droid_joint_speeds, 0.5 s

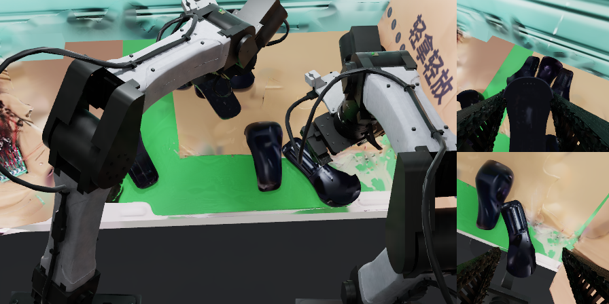R joints 5 84 60 -56 -3 -25, 279 -196 91, 16 7 -98, 50 -87 2, 93. L joints -37 117 97 -51 -40 -59, 431 45 129, 59 37 -72, 49 -87 -4, 66. Camera -237 -23 931, 51 1 -86, 3 -100 0

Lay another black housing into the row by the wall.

[-0.08, -0.41, -0.35, -0.06, -0.02, -0.22, 0.00, -0.04, 0.42, 0.55, 0.05, 0.14, 0.30, 0.50]
